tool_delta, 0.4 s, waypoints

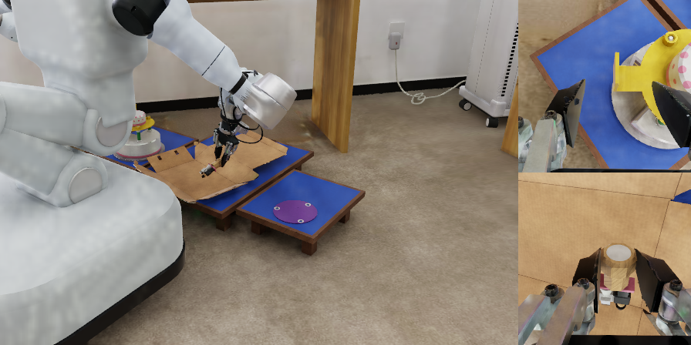R -125 772 1569, -22 96 17, 67 28 -69, 28. L -512 681 1921, 58 79 20, 33 0 -94, 58. Camera 959, 0 46 89, 100 0 0

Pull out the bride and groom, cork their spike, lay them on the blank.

R498504511496497498489 L500500500500500500501
